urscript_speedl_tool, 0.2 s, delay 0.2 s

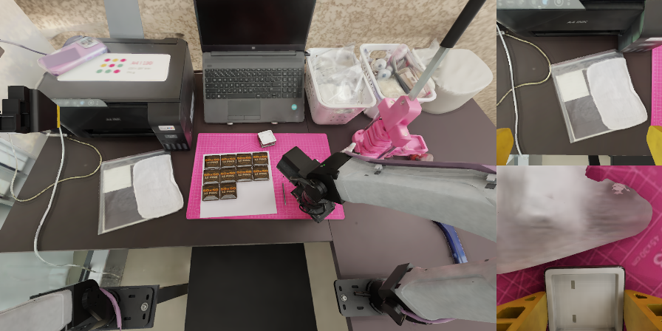R 186 547 178, 21 96 16, 62 0 -79, 48. L -365 250 217, -3 88 47, 100 1 5, 94. Camera 562, 1 88 48, 100 -2 0

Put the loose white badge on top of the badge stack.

speedl(in_tool([0.022, -0.007, -0.080, 0.02, 0.00, 0.01]), a=5) # right
rq_move(132) # right
speedl(in_tool([0.000, 0.000, 0.000, 0.00, 0.00, 0.00]), a=5) # left
rq_move(0) # left
